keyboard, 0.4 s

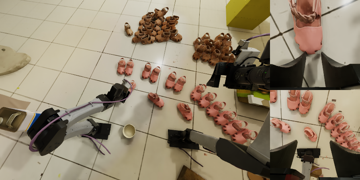R 382 414 177, 7 89 46, 99 -2 -11, 87. L -109 701 210, 39 78 50, 79 0 -62, 39. Camera 728, -4 94 34, 100 4 0

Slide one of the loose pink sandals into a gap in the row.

L> d13 w7 q5 x1
